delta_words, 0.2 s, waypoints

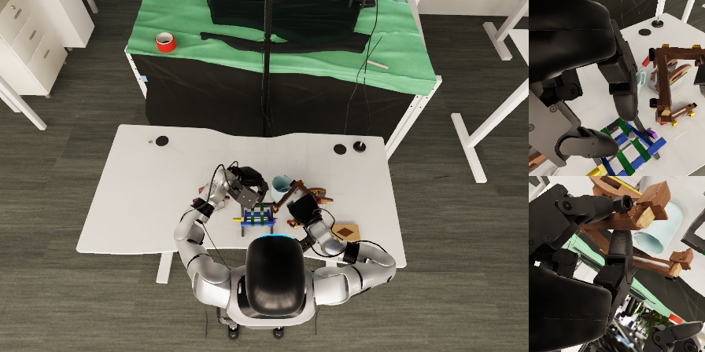R 145 954 402, 18 90 40, -75 -13 65, 16, tips 4 72 129, 2 96 125, -44 44 62. L -12 919 428, 8 94 -34, -88 -9 -47, 23, tips 17 -66 129, 16 -93 132, -33 -36 59. Camera 1129, 2 87 50, 100 -2 0

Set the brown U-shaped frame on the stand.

R left 10 up 7 away 5 ccw 12 tipleft 1 close 16t500500500 L open 7t500499500i500501500
